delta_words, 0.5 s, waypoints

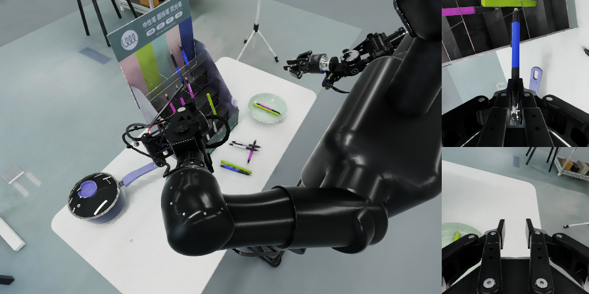R 299 653 862, -65 49 58, 52 -27 81, 30. L -171 608 423, -38 82 43, 46 58 -67, 8. Camera 860, 0 84 55, 100 0 0

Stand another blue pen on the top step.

R right 0 L left 13 up 113 away 112 tipnear 8 cw 24 tipleft 27 close 8
